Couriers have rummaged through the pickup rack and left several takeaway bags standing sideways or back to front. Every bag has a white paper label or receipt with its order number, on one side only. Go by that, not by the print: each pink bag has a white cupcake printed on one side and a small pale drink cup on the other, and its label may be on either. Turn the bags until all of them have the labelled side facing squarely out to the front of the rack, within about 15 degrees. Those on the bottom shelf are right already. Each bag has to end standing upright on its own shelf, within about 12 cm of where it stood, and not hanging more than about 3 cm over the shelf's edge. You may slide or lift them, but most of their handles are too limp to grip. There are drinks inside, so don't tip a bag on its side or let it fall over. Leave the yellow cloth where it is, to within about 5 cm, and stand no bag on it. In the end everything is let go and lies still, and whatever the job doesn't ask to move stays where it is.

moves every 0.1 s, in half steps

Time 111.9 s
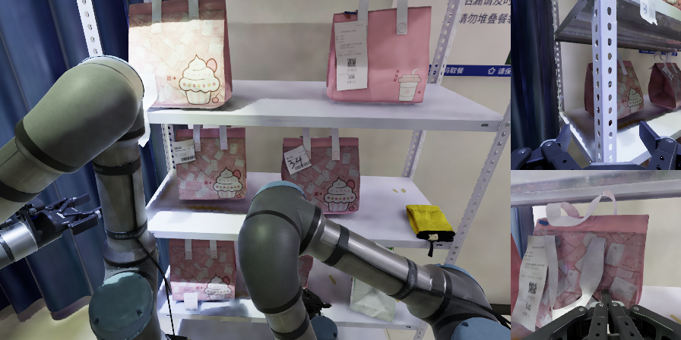C529 R535713438490500599599501510001 L395614419556500583583500444088

R518500516
R516500514
R514500512
R514500512
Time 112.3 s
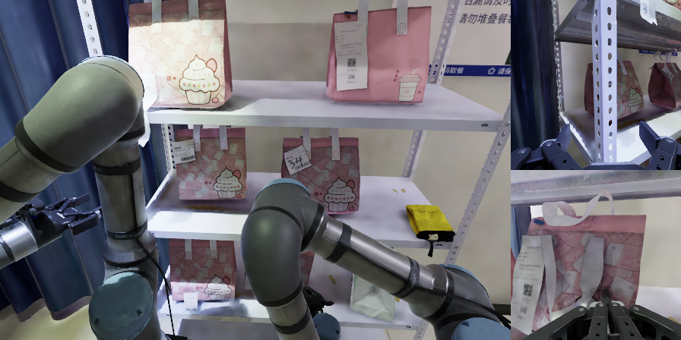C529 R537713440490500599599501510001 L395614419556500583583500444088

R512500513
R511500511
R511500511
R509500509
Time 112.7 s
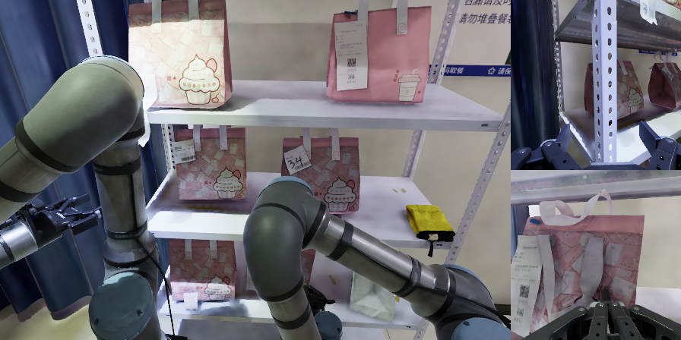C529 R538713442490500599599501510001 L395614419556500583583500444088

R509500509
R507500507
R507500507
R505500505
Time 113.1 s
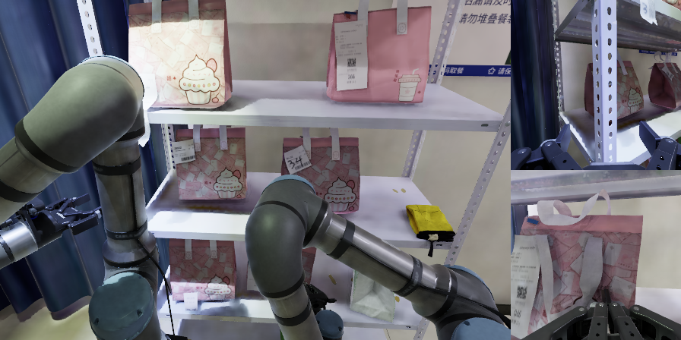C529 R539713443490500599599501510001 L395614419556500583583500444088

R505500505
R505500505
R505500505
R505500505
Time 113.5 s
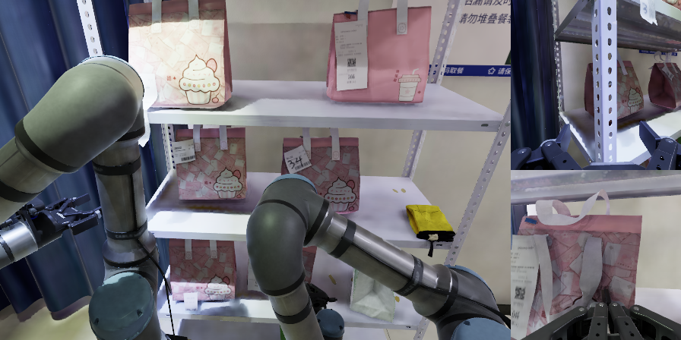C529 R540713443490500599599501510001 L395614419556500583583500444088

R505500505
R505500505
R505500505
R503500506
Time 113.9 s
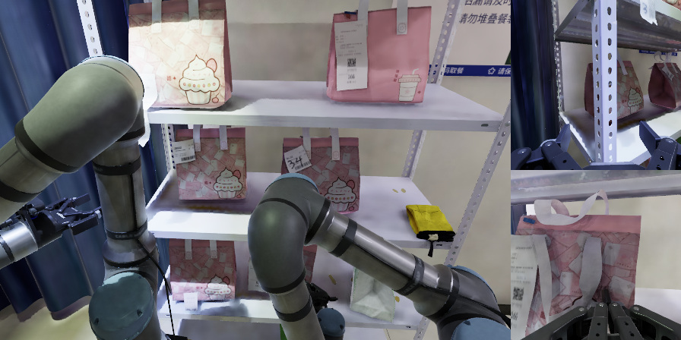C529 R541713444490500599599501510001 L395614419556500583583500444088

R502500504
hold
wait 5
R500498486
R499498474
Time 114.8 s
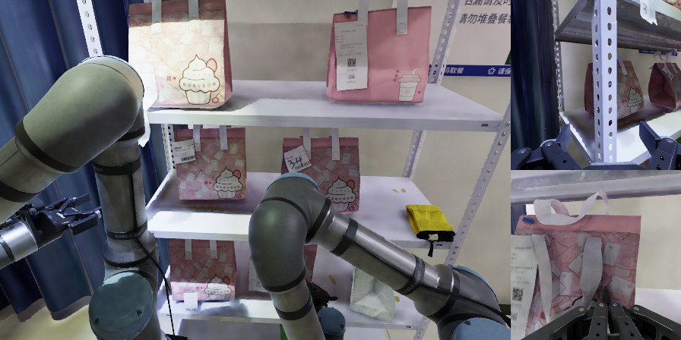C529 R541713444490500599599500510001 L395614419556500583583500444088

R500500464
R501500456
R502500453
R502500451
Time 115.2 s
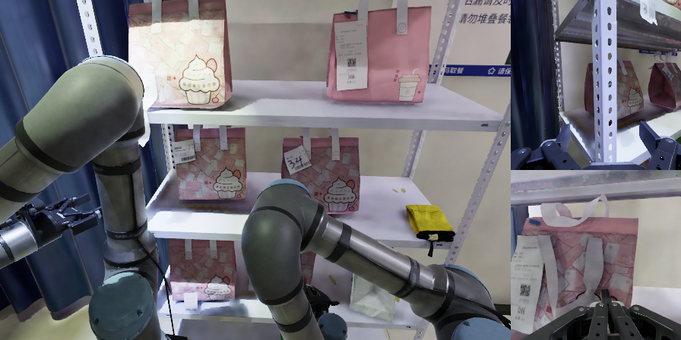C529 R541713440489500599599500511001 L395614419556500583583500444088

R501500460
R509500461498502498500
R516500462496500498500
R522500461494500499500
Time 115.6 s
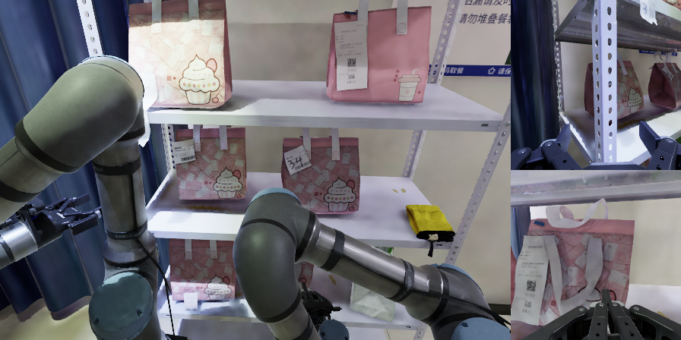C529 R541713435490501599599500510001 L395614419556500583583500444088

R520500469
R528498481492498499500
R533498490490498499500
R540498497488496499500
